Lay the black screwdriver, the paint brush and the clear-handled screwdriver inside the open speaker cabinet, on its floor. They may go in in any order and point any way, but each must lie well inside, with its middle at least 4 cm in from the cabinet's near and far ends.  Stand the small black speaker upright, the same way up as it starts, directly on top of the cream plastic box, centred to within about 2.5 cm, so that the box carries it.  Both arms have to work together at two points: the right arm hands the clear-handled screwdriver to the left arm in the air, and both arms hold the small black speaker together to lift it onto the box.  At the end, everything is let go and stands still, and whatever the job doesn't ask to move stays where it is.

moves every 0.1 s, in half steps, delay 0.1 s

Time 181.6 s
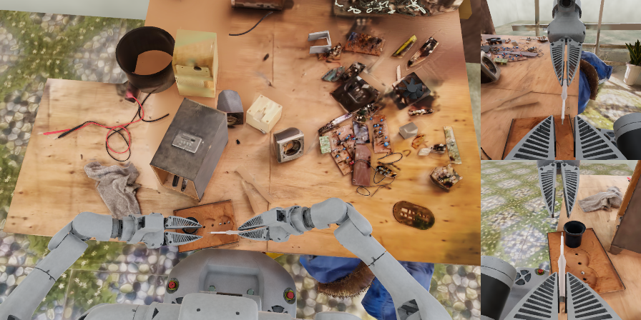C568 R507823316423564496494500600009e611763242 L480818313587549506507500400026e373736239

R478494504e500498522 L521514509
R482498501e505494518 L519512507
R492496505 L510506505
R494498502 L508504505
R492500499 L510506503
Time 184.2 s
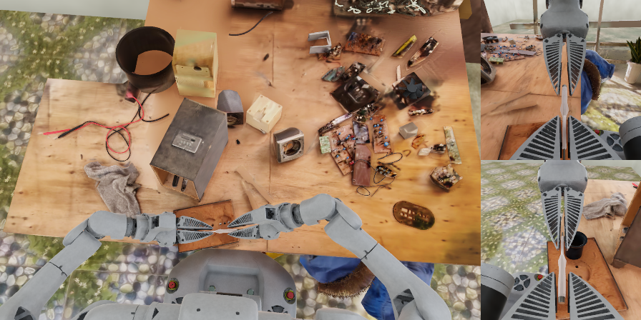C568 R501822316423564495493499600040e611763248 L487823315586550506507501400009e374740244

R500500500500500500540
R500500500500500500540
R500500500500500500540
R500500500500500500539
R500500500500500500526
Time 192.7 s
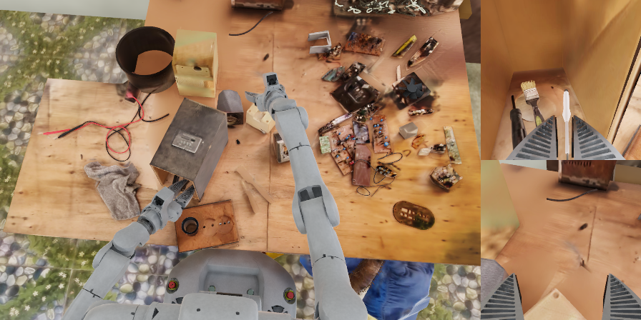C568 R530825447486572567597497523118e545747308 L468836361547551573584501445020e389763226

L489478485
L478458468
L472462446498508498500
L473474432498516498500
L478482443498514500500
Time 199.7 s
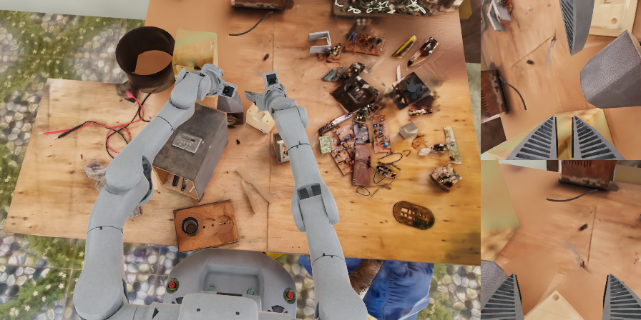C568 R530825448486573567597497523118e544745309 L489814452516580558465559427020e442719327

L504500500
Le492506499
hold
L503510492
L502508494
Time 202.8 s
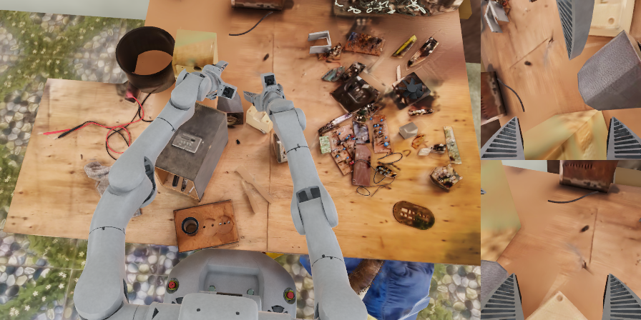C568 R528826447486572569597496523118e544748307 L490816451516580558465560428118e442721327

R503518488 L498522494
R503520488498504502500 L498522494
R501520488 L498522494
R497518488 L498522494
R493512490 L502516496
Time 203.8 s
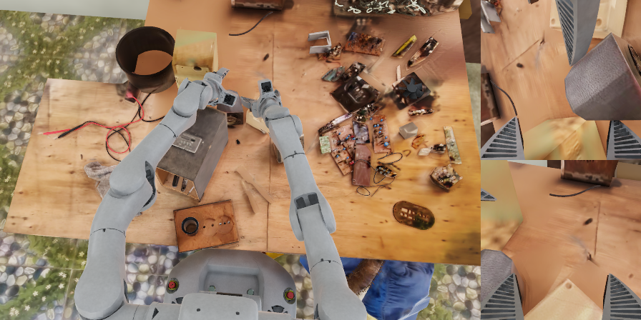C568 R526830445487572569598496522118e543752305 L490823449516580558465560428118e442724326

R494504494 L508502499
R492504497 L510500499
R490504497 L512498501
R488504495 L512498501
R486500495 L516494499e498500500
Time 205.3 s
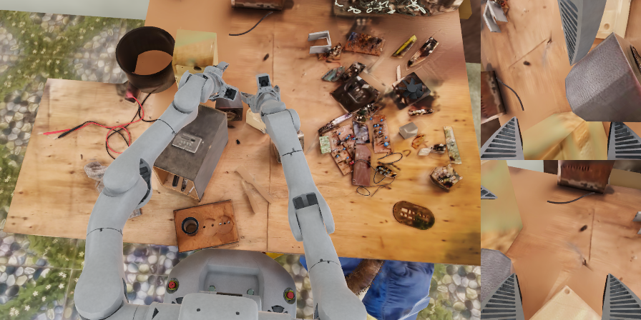C568 R526817444491572569598494519117e542751305 L490810449514580558465559427120e438721327

R470422498501496508500 L528416500502504496500
R470428498501496508500 L528422500502504494500
R470436498501496508500 L526432498502504494500
R468462496498496506500 L526458496
R468482496500496506500 L526478496
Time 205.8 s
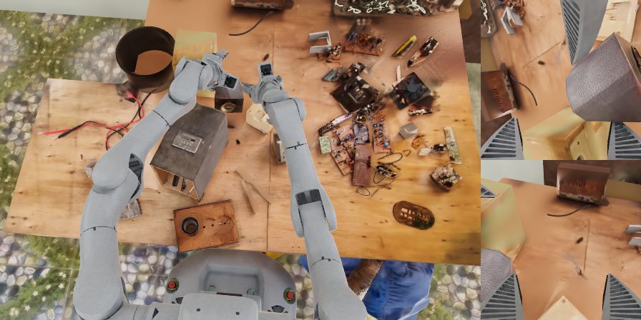C568 R526803444491572569598494519117e543749307 L490796449514580559465559428120e434716327

R468494496501496508500 L526490496
R468496496499496508500 L528492494
R470498496499496508500 L528492494
R470496496498496506500 L528494494
R468496494500496506500 L528494496
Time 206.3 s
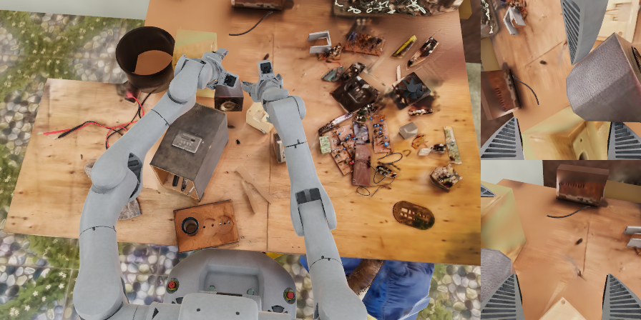C568 R526803444491572569598494519117e543748307 L490795449514580559465560428120e433716327

R468496494501496508500 L528494496
R469498494499494508500 L528494494
R470498496498494506500 L530492494
R470498496498496506500 L528492494
R469496494500496506500 L528494494
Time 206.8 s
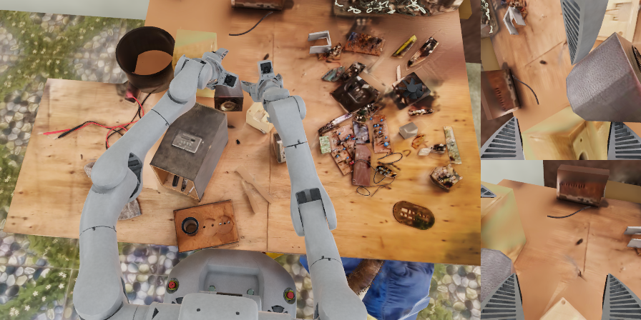C568 R526803444491572569598494519117e543748307 L490796449514580559465559427120e433716327

R470496496500496506500 L528494494
R470496496499496508500 L528494494
R470498496499496508500 L528494494
R470496496501496508500 L528494494
R470496496500496506500 L528494494
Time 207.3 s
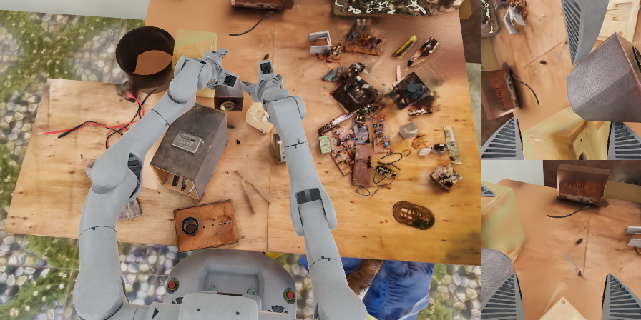C568 R526803444491572569598494519116e543748307 L490795449514580559465560428120e433716327

R470496496500496506500 L528494494
R470496496498496506500 L528494494
R470496496498496506500 L528494494
R470496496500496506500 L528494494
R470496496500496506500 L528494494
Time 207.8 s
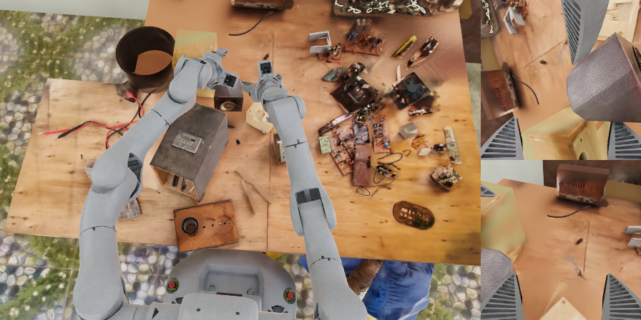C568 R526803444491572569598494519116e543748307 L490795449514580559465560428120e433716327

R470496496501496508500 L528494494
R470496496499494508500 L528494494
R470496496498494506500 L528494494
R470496496500496506500 L528494494
R470496496500496506500 L528494494
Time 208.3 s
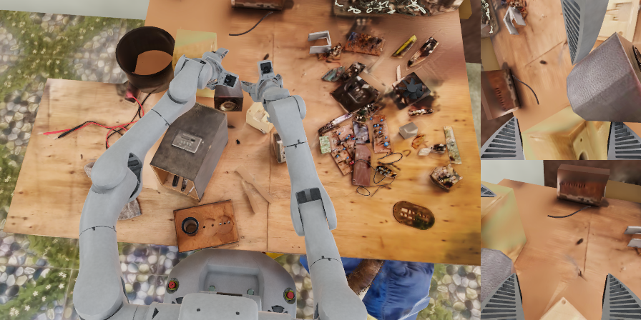C568 R526803444491572569598494519116e543748307 L490795449514580559465560428120e433716327

R470498496500496506500 L528494494
R470498496498496506500 L528494494
R470498496498496506500 L528494494
R470496496500496506500 L528494494
R470496496501496508500 L528494494
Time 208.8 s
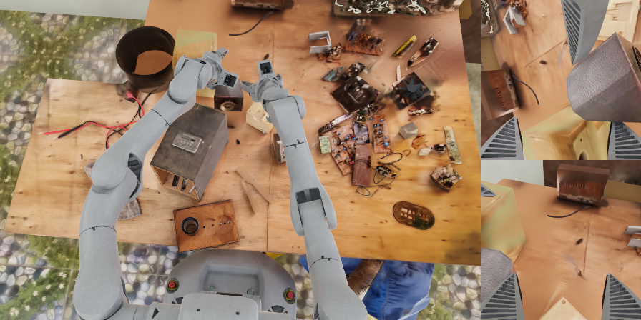C568 R526803444491572569598494519116e543748307 L490795449514580559465560428120e433716327

R470496496501496508500 L528494494
R470496496499496508500 L528494494
R470496496498496506500 L528494494
R470496496500496506500 L528494494
R470496496500496506500 L528494494
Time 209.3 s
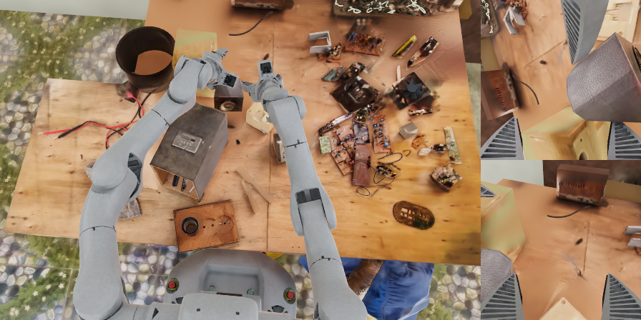C568 R526803444491572569598494519116e543748307 L490795449514580559465560428120e433716327

R470496496500494506500 L528494494
R470498496499494508500 L528494494
R470498496499496508500 L528494494
R470496496500496506500 L528494494
R470496496500496506500 L528494494
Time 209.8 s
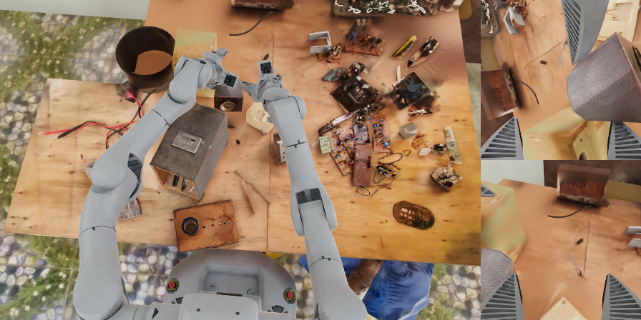C568 R526803444491572569598494519116e543748307 L490795449514580559465560428120e433716327

R470496496500496506500 L528494494
R470496496498496506500 L528494494
R470496496498496506500 L528494494
R470496496500496506500 L528494494
R470496496500496506500 L528494494
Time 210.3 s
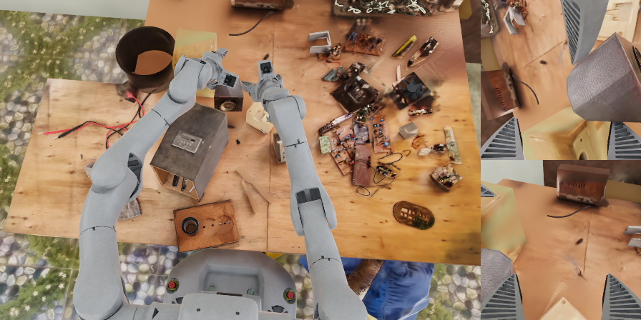C568 R526803444491572569598494519116e543748307 L490795449514580559465560428120e433716327

R469496494500496506500 L528494494
R470498496498496506500 L528494494
R470498496498496506500 L528494494
R470496496501494508500 L528494494
R470496496501494508500 L528494494
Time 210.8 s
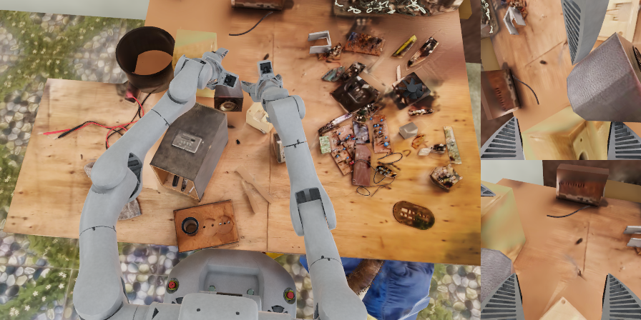C568 R526803444491572569598494519116e543748307 L490795449514580559465560428120e433716327

R469498494500496506500 L528494494
R469498494498496506500 L528494494
R469498494498496506500 L528494494
R469498494498496506500 L528494494
R470498496498496506500 L526494494
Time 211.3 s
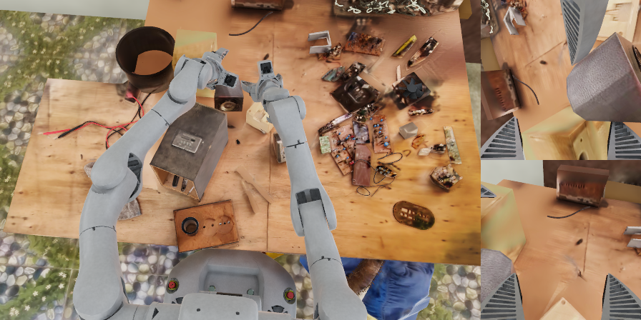C568 R526803444491572569598494519116e543748307 L490795449514580559465560428120e433716327

R470498496498496506500 L526494494
R470496496500496506500 L528494494
R470496496501496508500 L528494494
R470496496501496508500 L528494494
R470496496500496506500 L528494496
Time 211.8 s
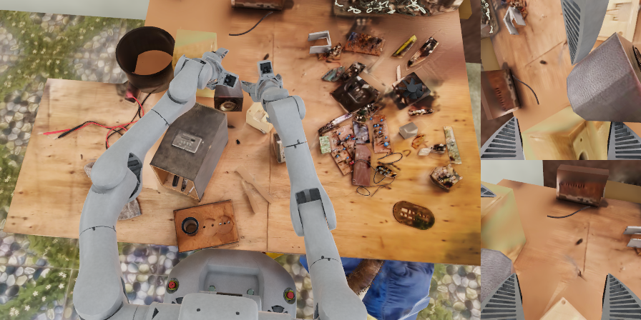C568 R526803444491572569598494519116e543748307 L490795449514580559465560428120e434716327

R470496496500494506500 L528494496
R499498490498496506500 L557494490500506496500
R529498484498498506500 L587492484500506496500
R527500484499498508500 L585492484500506496500
R527502484499496508500 L585492486500506498500
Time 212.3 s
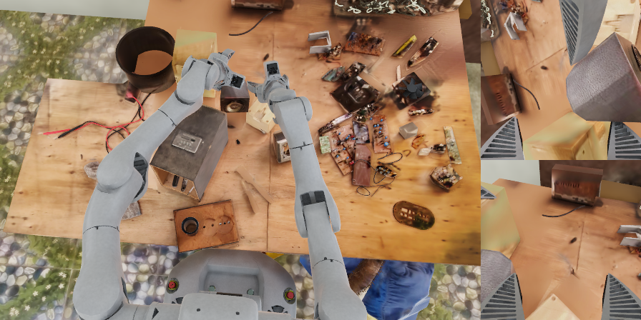C568 R532802443492572569598493518116e547750307 L497795448515580558465559427120e438715328

R533502482499496508500 L591492485500506498500
R527502484499498508500 L585490486502506498500
R527502482500498506500 L585490486502508496500
R533502480498496506500 L591492485500506496500
R525504482499496508500e549512490 L583492484500506496500
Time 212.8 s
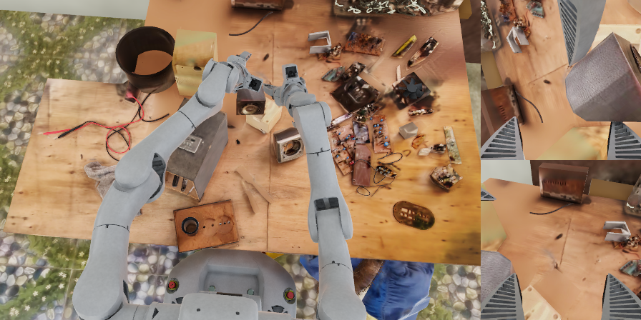C568 R547802440492572569598494517116e556755305 L512796446515580558464559428120e450714327

R529506484498498506500e549510490 L587494484502508496500
R527506486 L583496484502508496500
R525504488 L581496482500508496500
R505510492500496506500 L559502486500506496500
R493514492500496506500 L545506489
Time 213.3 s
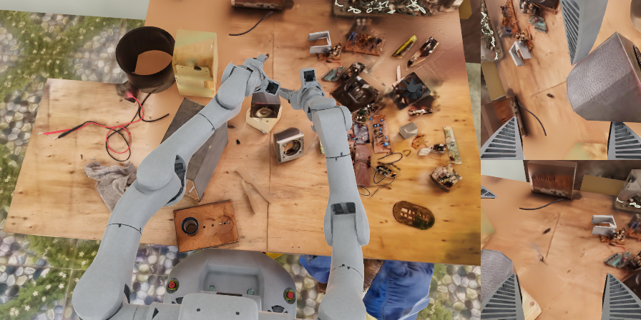C568 R559804438493572569599494516116e565756303 L524796444517580558463560429120e461712326

R485514493500496506500 L529508492e520498495
R484512495498496506500 L524508492
R480508497500496506500 L516502497
R484508497500496504500e520498497 L514502497
R488510497e522498496 L512506495
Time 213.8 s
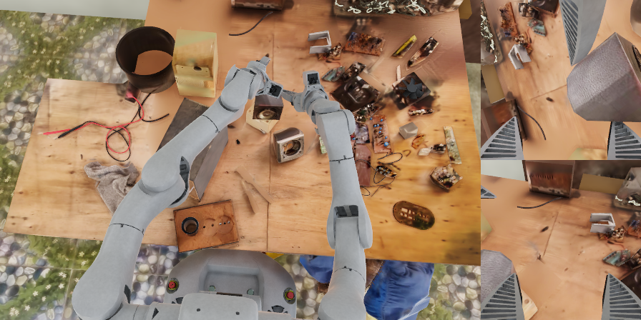C568 R560807437492571570598495517116e568758301 L524799444517580558463560429120e463712325

R494508498 L514506495
R498504500 L510504495
R500504498 L504504496
R500504498 L504504496
R504502498 L500504496
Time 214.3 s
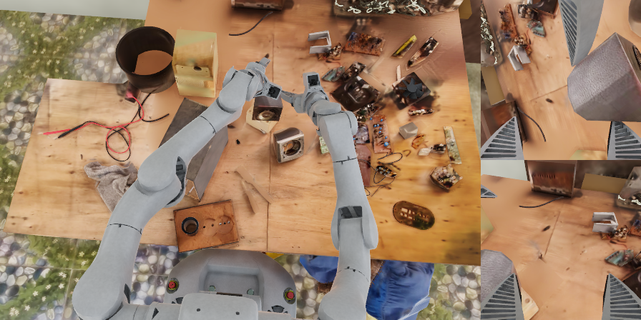C568 R560808437490571569598496518118e571757301 L525800443519579558462560430120e460713326

R508500499 L496502496
R512500499e522492500 L492502499
R510500499e522492500 L494502498
R518496503
R510498501
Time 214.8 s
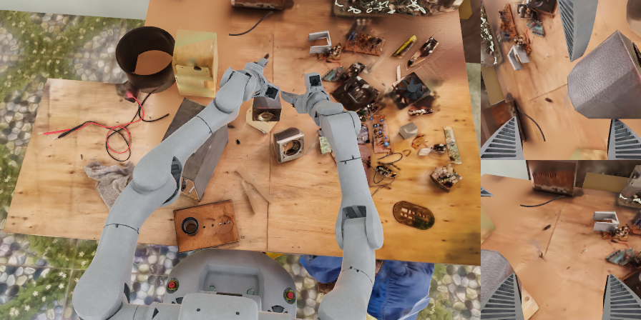C568 R561808437489571569598497518118e573757300 L524800443519579558462560430120e458714326

hold
hold
hold
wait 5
R510490495 L490488501
R518480493 L482478499
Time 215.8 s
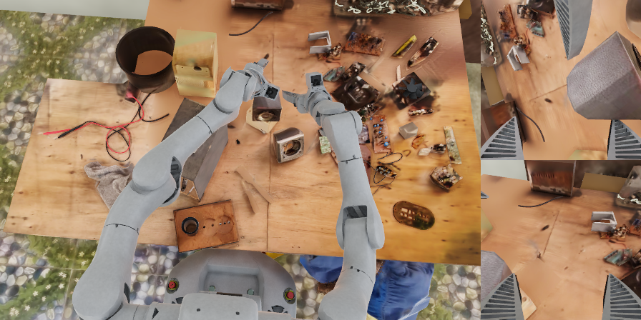C568 R562807437490571569598497518118e575756301 L523800442519580557462560430120e456713327

R523456482 L478450506
R520434474 L479426514
R520422468 L481408517
R518418467e531476506 L485402517
R511450481e524480504 L493436513
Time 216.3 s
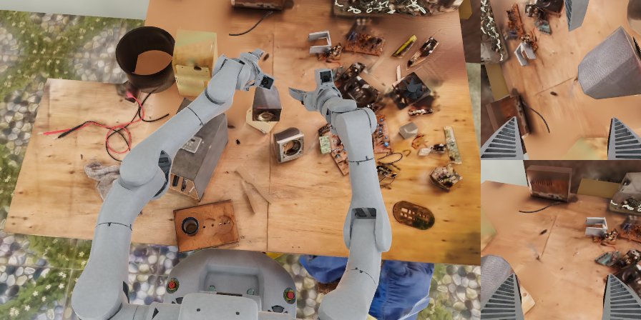C568 R565792430489572569598498518118e578754301 L519784444519580557463560429120e451709328

R516476497 L497472508
R504498498 L498496502
hold
L500496502
L502496502
hold
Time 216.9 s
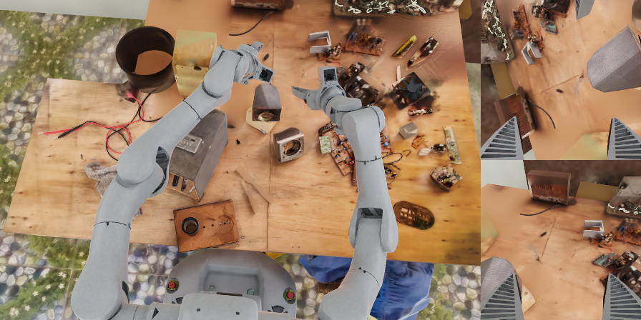C568 R567789430490571569598497518118e581753301 L518781445519579558463560429120e451706328

hold
hold
hold
hold
hold
